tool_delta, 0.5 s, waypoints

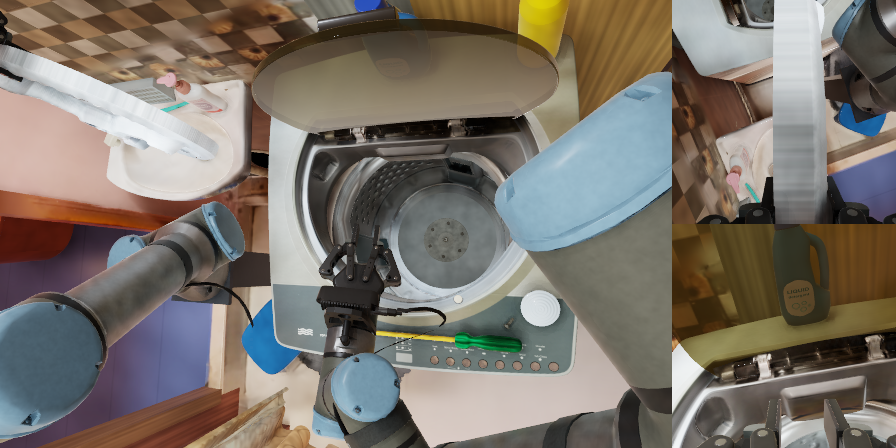R -220 723 73, 4 38 93, 98 16 -10, 32. L -627 386 295, 3 100 -8, -36 -6 -93, 31. Camera 856, -35 93 12, 93 36 0

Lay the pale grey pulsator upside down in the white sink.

R500500500500500500500 L328520531518503503469
